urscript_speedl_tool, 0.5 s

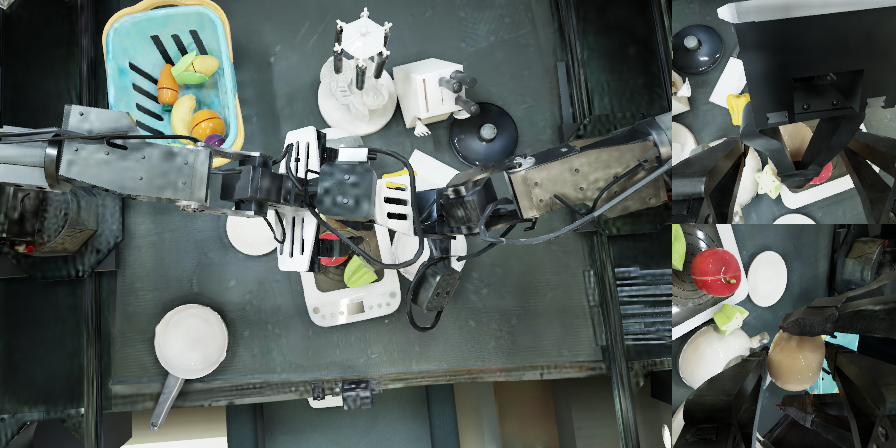R 12 531 81, -73 69 -3, -69 -73 -3, 41. L 25 523 79, 68 73 -3, -5 1 -100, 60. Camera 733, 0 99 12, 100 0 0

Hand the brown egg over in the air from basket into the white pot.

speedl(in_tool([0.005, -0.060, -0.109, 0.04, 0.02, -0.04]), a=5) # right
rq_move(119) # right
speedl(in_tool([0.002, -0.002, -0.002, -0.01, -0.01, -0.01]), a=5) # left
rq_move(1) # left
